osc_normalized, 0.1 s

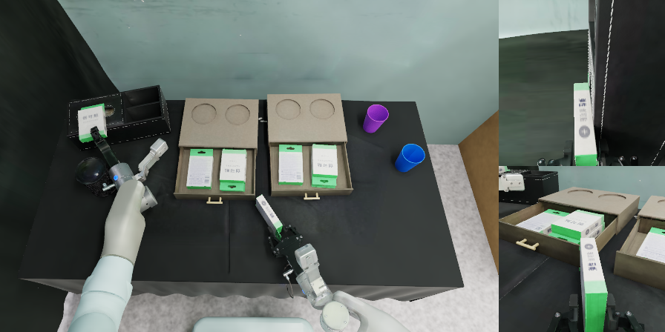R 388 -43 42, 84 51 -17, 52 -85 0, 28. L 629 488 103, 79 62 2, 2 0 -100, 28. Camera 150 4 916, 44 4 -90, 5 -100 -2

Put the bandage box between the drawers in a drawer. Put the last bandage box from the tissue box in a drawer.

[0.001, -0.001, 0.003, 0.000, 0.000, 0.000, 0.51, 0.002, -0.003, -0.001, 0.000, 0.000, 0.000, 0.51]
